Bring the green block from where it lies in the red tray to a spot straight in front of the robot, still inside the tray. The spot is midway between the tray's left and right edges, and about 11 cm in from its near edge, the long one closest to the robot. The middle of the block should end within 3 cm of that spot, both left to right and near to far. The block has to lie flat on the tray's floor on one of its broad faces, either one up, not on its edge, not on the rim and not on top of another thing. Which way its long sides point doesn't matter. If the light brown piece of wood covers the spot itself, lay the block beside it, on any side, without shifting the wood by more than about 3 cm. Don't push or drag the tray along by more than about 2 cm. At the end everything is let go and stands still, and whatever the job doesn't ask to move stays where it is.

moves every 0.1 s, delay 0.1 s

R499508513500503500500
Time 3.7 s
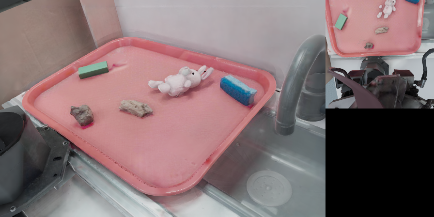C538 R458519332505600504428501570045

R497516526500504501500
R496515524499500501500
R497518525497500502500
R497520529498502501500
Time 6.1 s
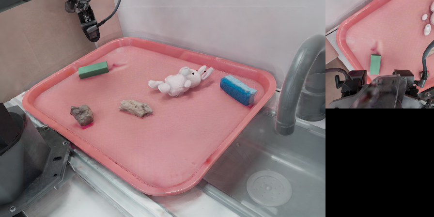C538 R456556382502600500470500595045

R495522504499506501500
R495520501499504501500
R495517500499503502500
R495511499
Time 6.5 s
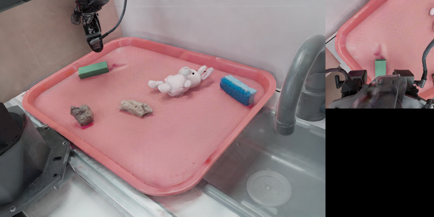C538 R457562385502600502479499598045

R496510499
R496511499
R495512498
R495512498
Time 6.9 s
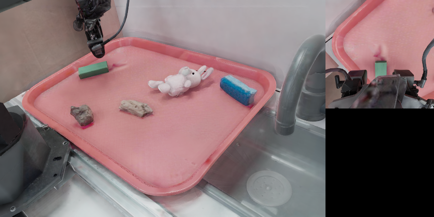C538 R457565385502600502479499598045

R495512498
R495510499
R495507499
R496505498
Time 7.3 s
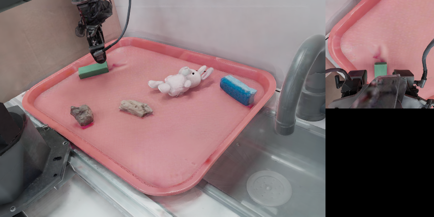C538 R457567385502600502479499598045

R496504498
R495504499
R496503499
R497502499
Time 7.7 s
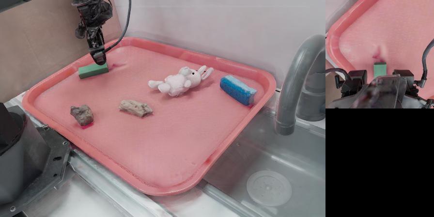C538 R456568384501600501479499598045

hold
hold
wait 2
R499506500
R498511499
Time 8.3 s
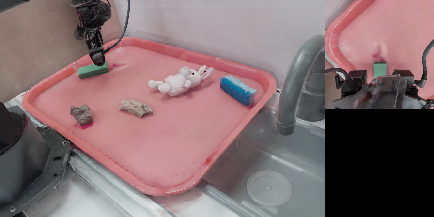C538 R456569385501600502479499598045

R498511498
R499510498
R500508500
R500508499
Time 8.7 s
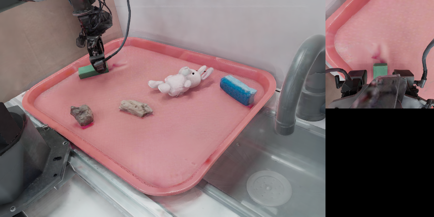C538 R455573384501600501479499598045

R500508499
R500506499
R500505500
R500505500
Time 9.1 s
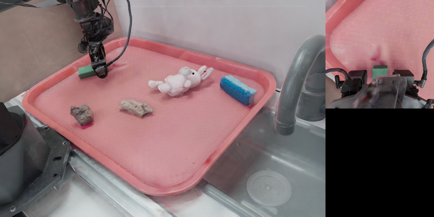C538 R455575384501600501479499598045

R500503500500500499460
R500502499500500499460
R500500500500499500469
R500500500500500500472
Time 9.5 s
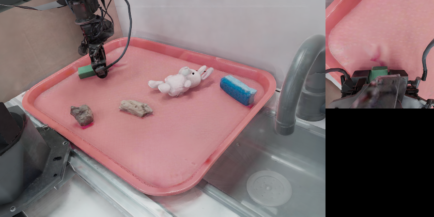C538 R455576384501600501480499598028

R501500500500499499472
R501500500500499500472
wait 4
R500495500
R500489500
R502484496500493500490
R503481493500485500490
R505482490501483499490
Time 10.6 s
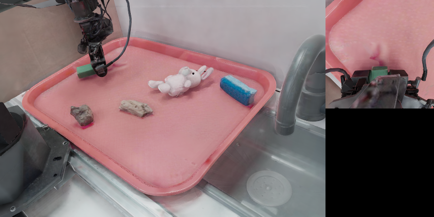C538 R455573383501600501468500595028

R506487485501484500490
R507493482500484500490
R508495483500485500490
R507496484500485500490
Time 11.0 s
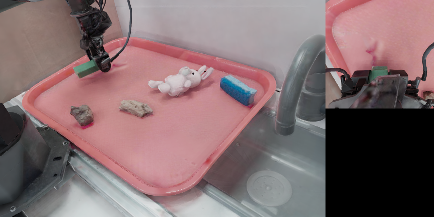C538 R456571378501600500447500585028

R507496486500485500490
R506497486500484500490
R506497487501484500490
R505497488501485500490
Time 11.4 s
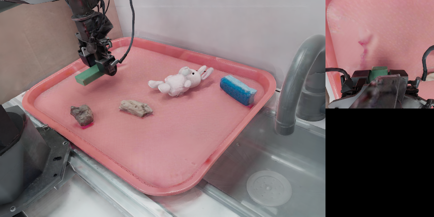C538 R458571371501600498425502566028

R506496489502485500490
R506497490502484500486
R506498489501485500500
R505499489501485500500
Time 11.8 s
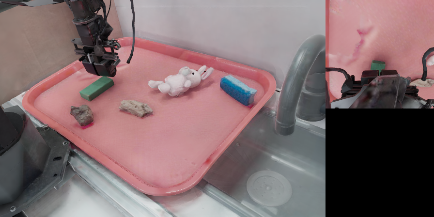C538 R460571366501600498411502545000

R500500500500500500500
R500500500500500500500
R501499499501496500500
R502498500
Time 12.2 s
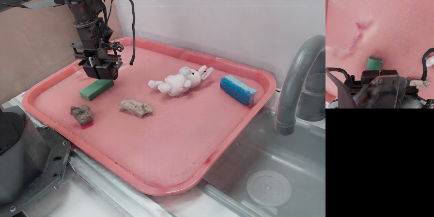C538 R460571365501600498408501540000

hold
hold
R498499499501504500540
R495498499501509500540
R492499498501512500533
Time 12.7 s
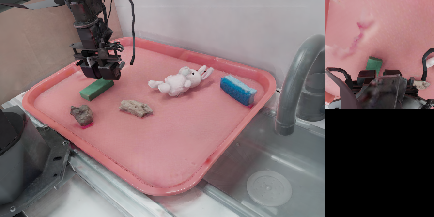C538 R460571364500600498411501545030

R491498498501511500514
R490498498501511500500
R491498498502511500500
R492499498502511499500
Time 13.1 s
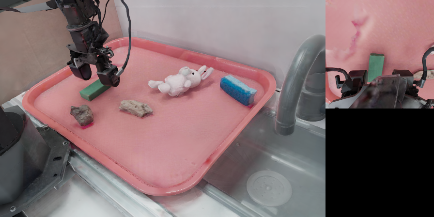C538 R457571363500600498418501557043

R492499498501511499500
R495501499501506500500
R496504500
R498506500
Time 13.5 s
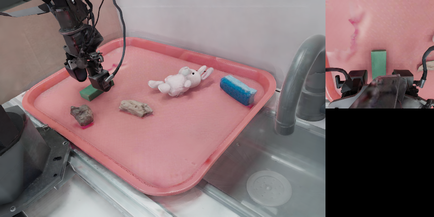C538 R454572363501600500425500567043

R499507500
R499506499
R499507498
R499507499
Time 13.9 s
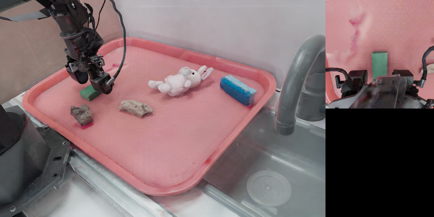C538 R454574363501600502425500566043

R499505499
R499504499
R500504500
R500503499499500500460
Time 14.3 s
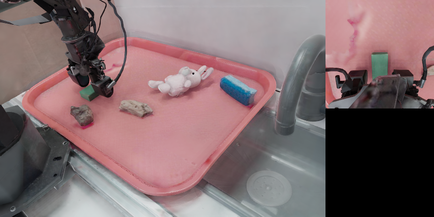C538 R454576363501600502425500566043

R500502499499500500460
R499501499499501500470
R499501499500501500473
R499501500500500500473
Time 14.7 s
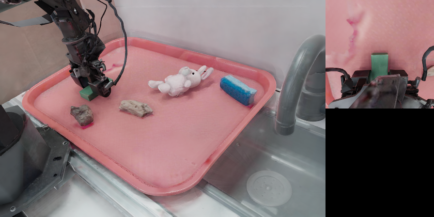C538 R454576363501600502426500567028

R499501499499500500473
hold
hold
hold
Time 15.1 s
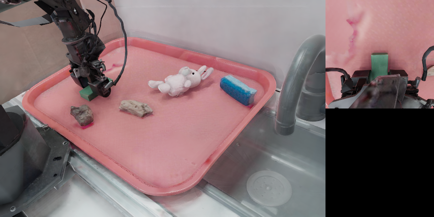C538 R454576363501600502426500567028

hold
R500497500500502500490
R501493500500504500490
R503492499500510500490
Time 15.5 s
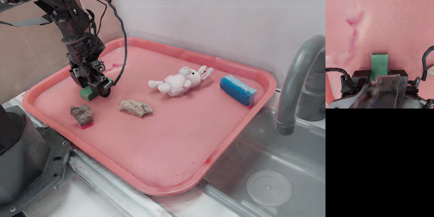C538 R454576363501600502427500568028

R504490499500516500490
R507491500500519500490
R510492502502519499490
R511494500502520499490
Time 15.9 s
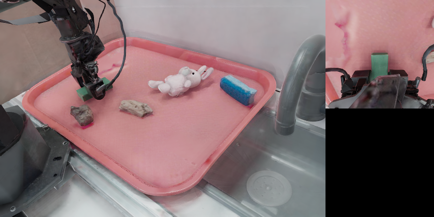C538 R454575362500600499446501584028

R513494500502521499490
R513495500501520499490
R513495499501520499490
R513495500501520499490
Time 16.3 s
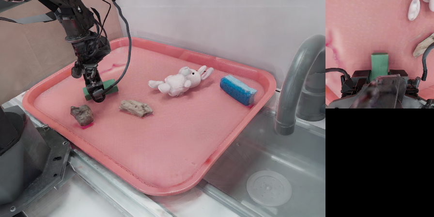C538 R457575361500600499469501595028

R512496500501520499490
R512496499502520498490
R512497498502520499490
R512499498501520499490
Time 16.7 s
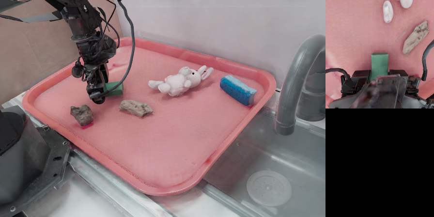C538 R460575360500600499497501600028

R511500498501521499490
R510501497501514499490
R510501496501507499490
R508501497501504499490
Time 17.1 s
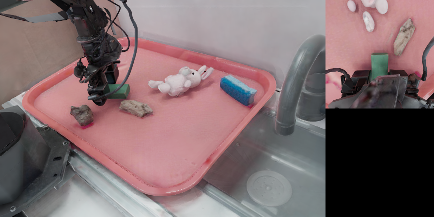C538 R463575359500600500520500598028

R508501498
R508502496
R507502496
R506502496
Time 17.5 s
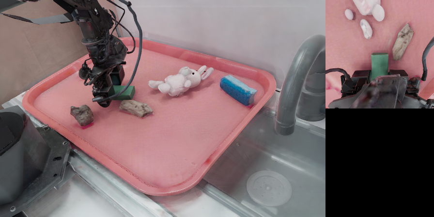C538 R465576358501600500524499597028

R506502496
R505501497
R504500497
R504501497
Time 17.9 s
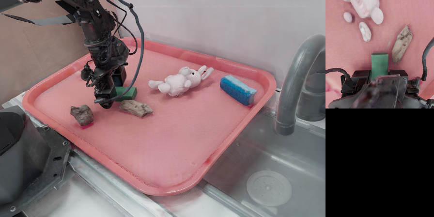C538 R466576358501600501523499597028

R504500498
R503500497
R503501497
R503500498
R502500498
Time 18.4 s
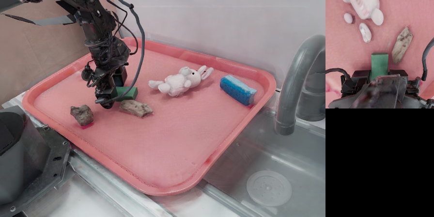C538 R466576358502600501523498597028

R501501498
hold
hold
hold
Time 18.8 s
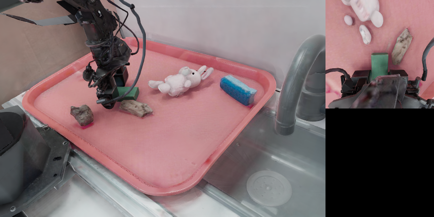C538 R467576358502600502523498597028

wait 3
R501500499
R502500497
R501500498500500500517
R500500498500500500517
R501500498500501500514
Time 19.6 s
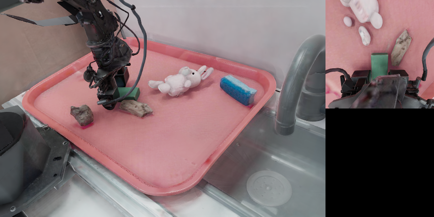C538 R467577356501600500524500597041

R501498503
R500498504
R501498504
R501498503
R502491505
R503484506
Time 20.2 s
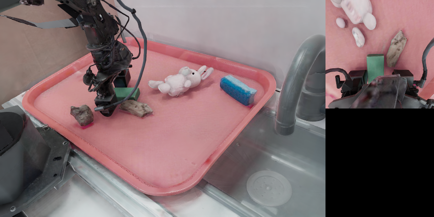C538 R467577355501600500524500597043

R503474505
R503464506
R503461505
R502462504
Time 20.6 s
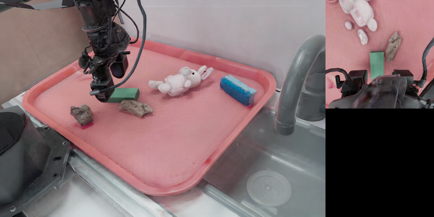C538 R467568355500600498524502597043

R501476504
R501490504
R500496502
R499496501
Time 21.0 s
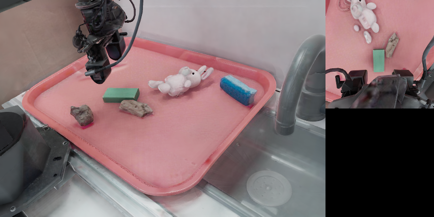C538 R468561356502600499524501597043

R500497501
R500496502
R499497502
R500498501
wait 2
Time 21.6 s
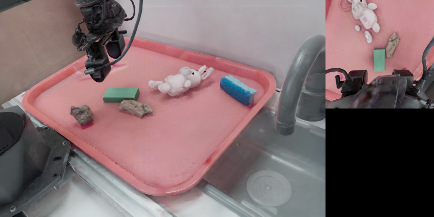C538 R468560356502600499524500597043

hold
hold
hold
hold
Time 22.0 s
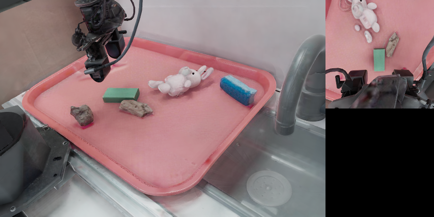C538 R468560356502600499524500597043

hold
hold
hold
hold
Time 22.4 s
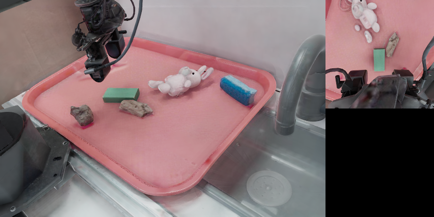C538 R468560356502600499524500597043

hold
hold
hold
hold
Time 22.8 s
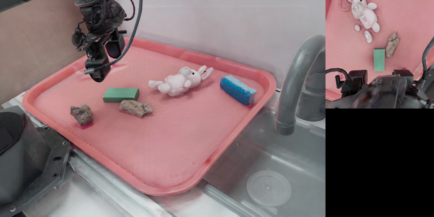C538 R468560356502600499524500597043

done
